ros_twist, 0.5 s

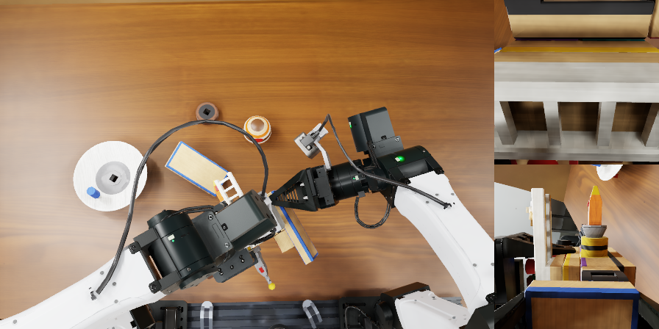R 195 -28 211, -17 93 -33, 25 -28 -93, 64. L 134 55 188, 22 -20 -95, -88 -47 -10, 63. Camera 33 30 903, 31 0 -95, -2 -100 0

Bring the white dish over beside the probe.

right_twist: {linear: {x: -0.001, y: 0.000, z: -0.001}, angular: {x: 0.01, y: 0.00, z: 0.00}}
right_gripper: {position: 0.086}
left_twist: {linear: {x: 0.000, y: 0.000, z: 0.003}, angular: {x: 0.00, y: 0.01, z: -0.02}}
left_gripper: {position: 0.053}
